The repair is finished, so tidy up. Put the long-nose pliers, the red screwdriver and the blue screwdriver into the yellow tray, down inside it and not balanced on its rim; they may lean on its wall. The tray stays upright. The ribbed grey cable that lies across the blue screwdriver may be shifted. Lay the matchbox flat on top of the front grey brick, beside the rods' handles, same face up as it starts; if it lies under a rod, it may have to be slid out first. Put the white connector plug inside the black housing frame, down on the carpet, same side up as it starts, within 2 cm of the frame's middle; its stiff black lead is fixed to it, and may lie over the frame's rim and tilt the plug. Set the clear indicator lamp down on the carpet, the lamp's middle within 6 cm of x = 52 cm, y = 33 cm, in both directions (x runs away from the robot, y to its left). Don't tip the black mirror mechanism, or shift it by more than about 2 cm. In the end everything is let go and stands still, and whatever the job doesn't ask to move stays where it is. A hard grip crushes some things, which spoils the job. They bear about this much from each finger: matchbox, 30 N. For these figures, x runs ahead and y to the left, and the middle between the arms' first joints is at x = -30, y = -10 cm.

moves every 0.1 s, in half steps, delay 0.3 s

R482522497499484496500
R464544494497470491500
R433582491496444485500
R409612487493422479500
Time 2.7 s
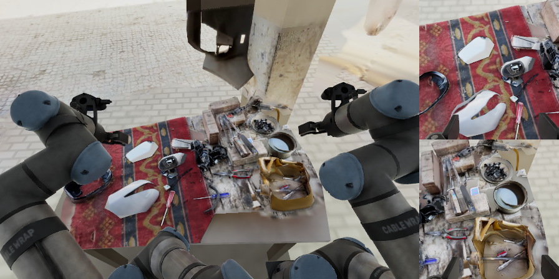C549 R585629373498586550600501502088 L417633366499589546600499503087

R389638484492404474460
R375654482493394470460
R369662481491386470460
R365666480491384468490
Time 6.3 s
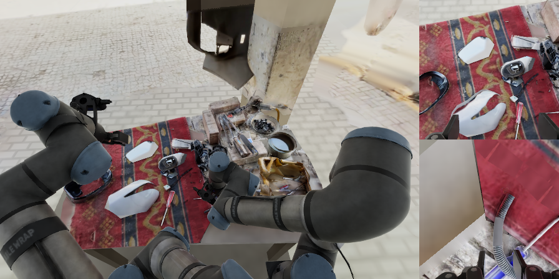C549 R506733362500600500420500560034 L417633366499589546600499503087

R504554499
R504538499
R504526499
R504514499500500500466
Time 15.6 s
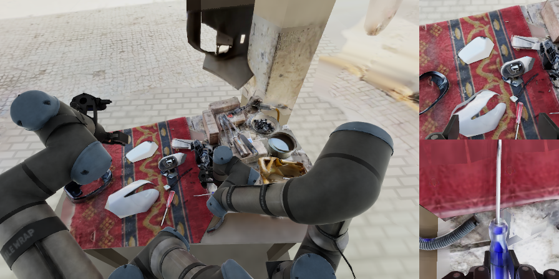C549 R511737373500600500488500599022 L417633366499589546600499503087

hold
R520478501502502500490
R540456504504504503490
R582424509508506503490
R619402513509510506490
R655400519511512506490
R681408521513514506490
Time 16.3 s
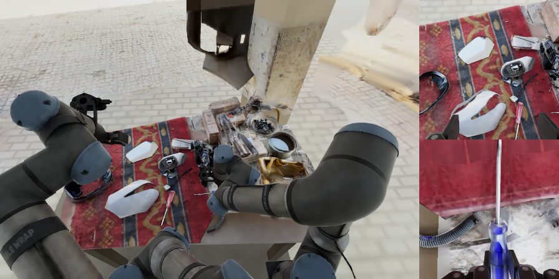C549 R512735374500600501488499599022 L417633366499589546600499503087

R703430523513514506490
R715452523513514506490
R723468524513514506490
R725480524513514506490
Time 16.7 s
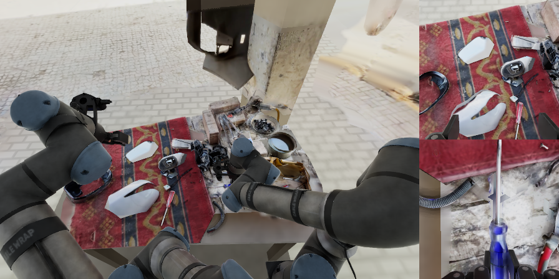C549 R528723376497600505493494600022 L417633366499589546600499503087

R727484525513514506490
R727488523515514507490
R727488523515514507490
R725490522515514508490
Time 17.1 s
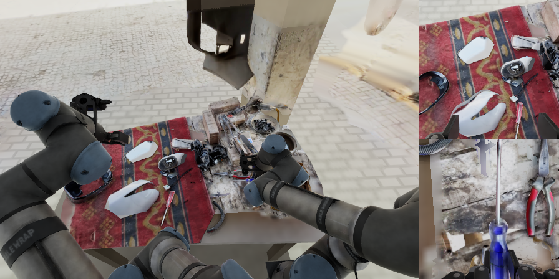C549 R554718380495599511499489599022 L417633366499589546600499503087

R699498520511512506490
R675510520509510506490
R626542522508508503490
R585572524506504503490
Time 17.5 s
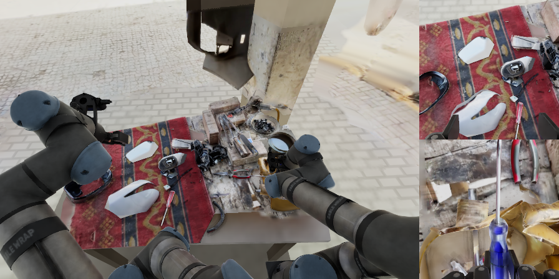C549 R581717383493598517505483598022 L417633366499589546600499503087

R561594522
R549606522
R540610519
R534610518
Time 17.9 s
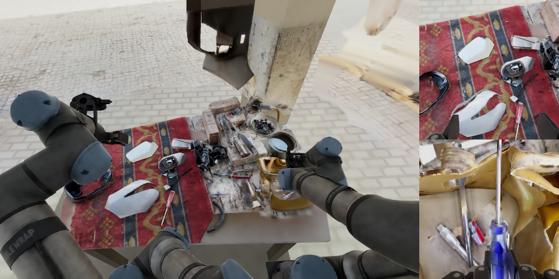C549 R598720386492597521509480598022 L417633366499589546600499503087

R524594514
R515578510
R509552506
R506532501
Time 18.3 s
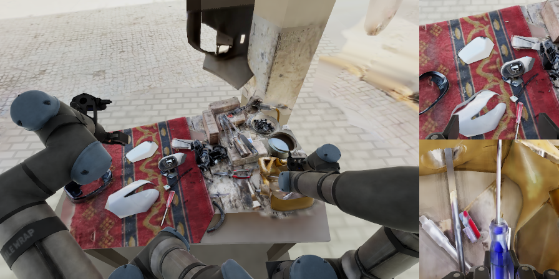C549 R603733389491597522509479597022 L417633366499589546600499503087

R504518499498500500514
R503508496498500500512
R503504496498500500512
R502502498500500500512
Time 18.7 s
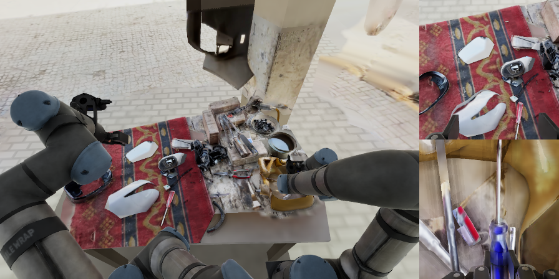C549 R604740390491597522509479597022 L417633366499589546600499503087

R500500498500502500512
hold
hold
hold
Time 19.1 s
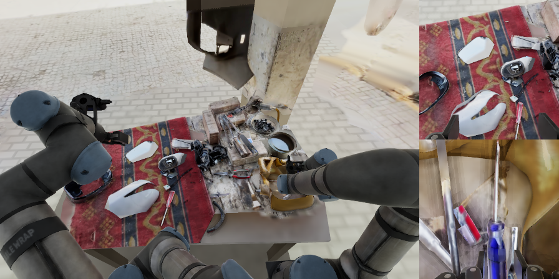C549 R604741390491597521509479597035 L417633366499589546600499503087

hold
hold
hold
hold
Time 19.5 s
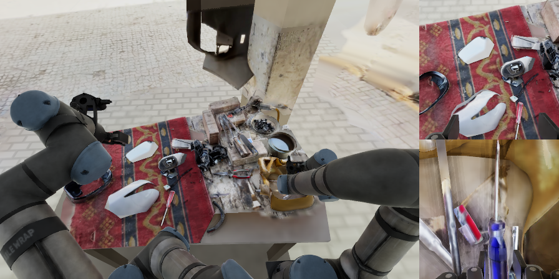C549 R605741389491597521509479597034 L417633366499589546600499503087

R503470494
R506442489
R506404479
R504376472
R470380471498490500500
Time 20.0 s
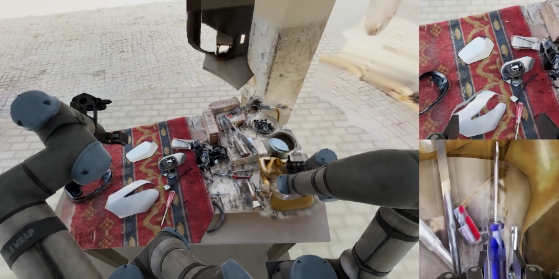C549 R604740389491597522510479597034 L417633366499589546600499503087

R436392471496480497500
R383416473494466497500
R342436476493456495500
R313456478493450495500
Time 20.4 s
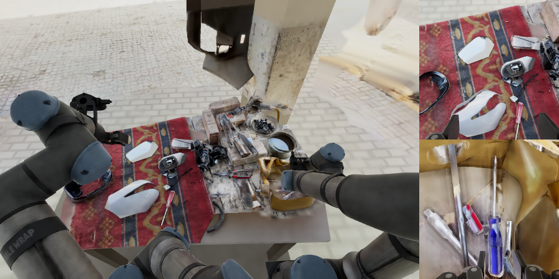C549 R604727387491597521509479597034 L417633366499589546600499503087

R295472475491446494500
R287484476491444494500
R281492475491444494500
R279496474491444494500
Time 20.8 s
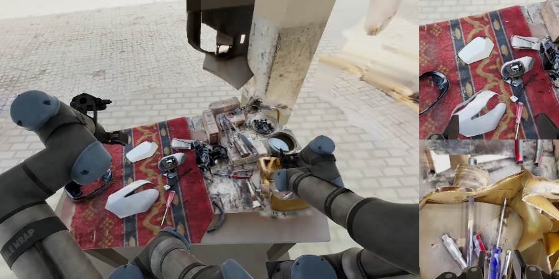C549 R587718384490598517492482598034 L417633366499589546600499503087

R279496476491444494500
R277498476491442494500
R277500474491442492500
R277502476491442492500
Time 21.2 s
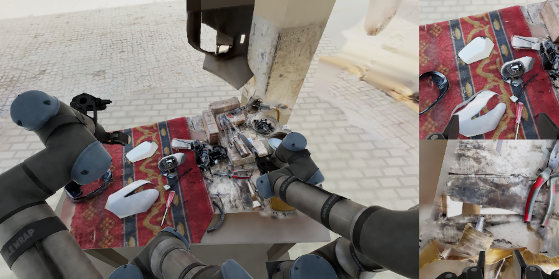C549 R561717381488599511469486594034 L417633366499589546600499503087

R277502474491442492500
R277502476491444494500
R277502476491444494500
R277502476491444494500
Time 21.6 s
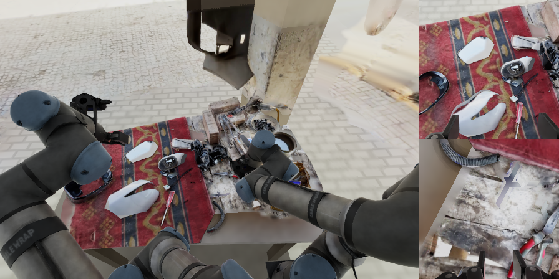C549 R534717379489599505447490584034 L417633366499589546600499503087

R277504476491444494500
R279510476491442494500
R279518476491442494500
R281530475491442494500
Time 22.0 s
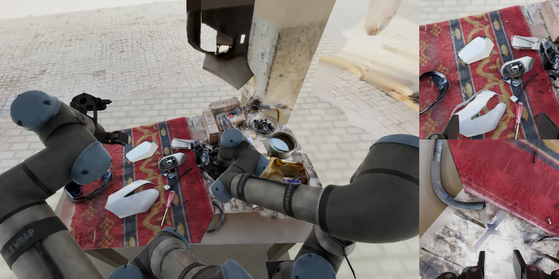C549 R507717376491600499429494570034 L417633366499589546600499503087

R283542475491442492500
R291556476491442492500
R301566478491444492500
R333564481491454494500
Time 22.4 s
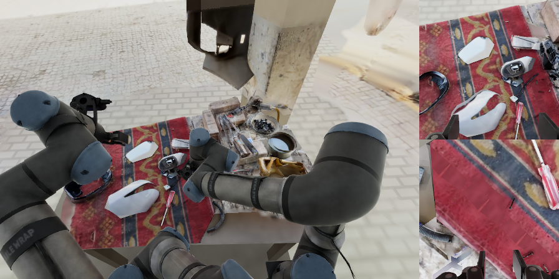C549 R481718374494600494414498551034 L417633366499589546600499503087

R365560484492462497500
R411544490494474497500
R444530493496484497500
R470518497498490498500
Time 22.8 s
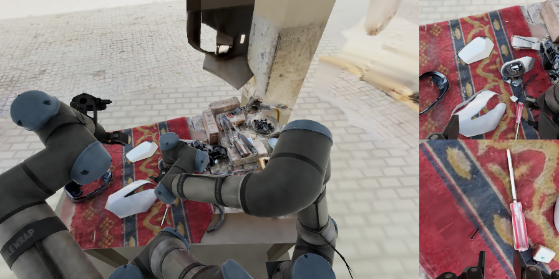C549 R457725371499599489405502531034 L417633366499589546600499503087

R486510498
R494506499
R498504500
hold
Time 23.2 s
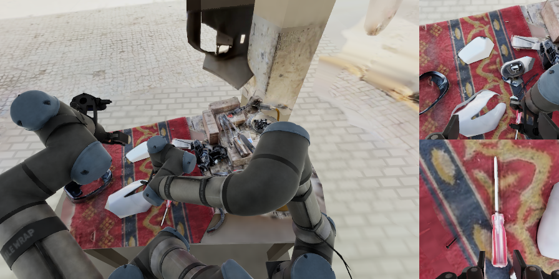C549 R448729370501599488403504522034 L417633366499589546600499503087

hold
hold
hold
hold
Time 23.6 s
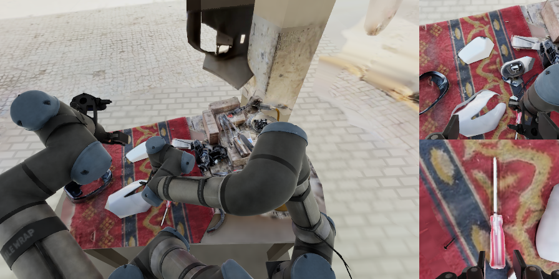C549 R448729370501599487402504521034 L417633366499589546600499503087

hold
R501524496
R499550492
R498574488
R497592483
R496584485
R498574488
R500562490
R500552490
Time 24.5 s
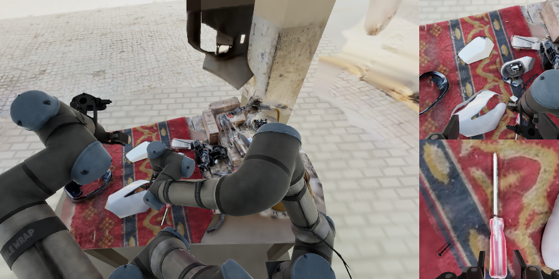C549 R448737369501599488402504521034 L417633366499589546600499503087

R501538492
R501524494
R501514496500500502466
R500506498500500502466
